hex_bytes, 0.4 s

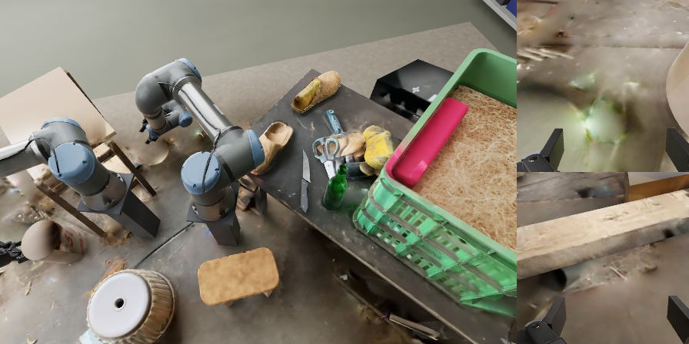R -686 1262 938, -71 57 -42, -51 0 86, 87. L -1127 1313 373, 27 72 63, 93 -2 -38, 87. Camera 1364, -4 87 49, 100 5 0

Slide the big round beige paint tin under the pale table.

80080080080080080000A65DC9762F95D8966C3008
